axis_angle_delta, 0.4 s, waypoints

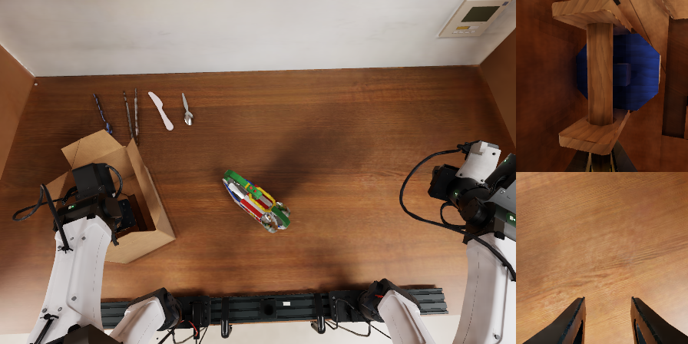R 281 -402 206, 66 -22 -71, -33 -95 -1, 30. L 212 395 106, 8 43 -90, 41 -84 -37, 12. Camera 67 31 793, 36 -2 -93, -3 -100 0

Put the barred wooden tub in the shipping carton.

right position: 0.0 0.0 0.0; rotation: -0.82 0.54 -0.18 0.1
left position: -0.1 -0.2 -1.5; rotation: -0.96 0.25 -0.15 2.1; gripper: 0.0
